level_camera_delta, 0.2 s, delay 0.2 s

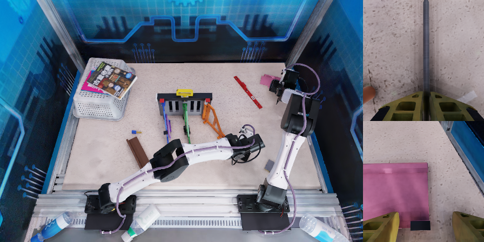R 513 951 743, 25 65 71, 95 -1 -32, 49. L 250 949 389, 26 87 43, 87 -2 -49, 5. Camera 970, -1 87 49, 100 1 0

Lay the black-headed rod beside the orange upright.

R500500500500500500499 L496506499500499502495
